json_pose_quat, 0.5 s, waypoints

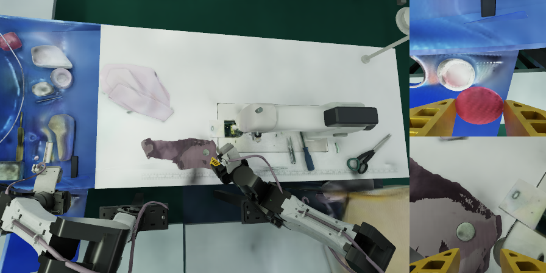R 188 -41 49, 60 42 -68, 59 -81 1, 33. L 68 457 27, -2 -7 -100, -3 -100 7, 38. Camera 147 197 936, 12 -21 -97, -2 -98 21
{"right": {"position": [0.188, -0.041, 0.049], "rotation": [0.118, -0.870, -0.284, -0.385], "gripper": 0.033}, "left": {"position": [0.068, 0.457, 0.027], "rotation": [0.036, 0.999, -0.013, -0.009], "gripper": 0.038}}

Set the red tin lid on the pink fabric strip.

{"right": {"position": [0.173, -0.078, 0.077], "rotation": [0.152, -0.846, -0.370, -0.352]}, "left": {"position": [0.126, 0.417, 0.072], "rotation": [0.009, 1.000, 0.001, -0.002], "gripper": 0.031}}
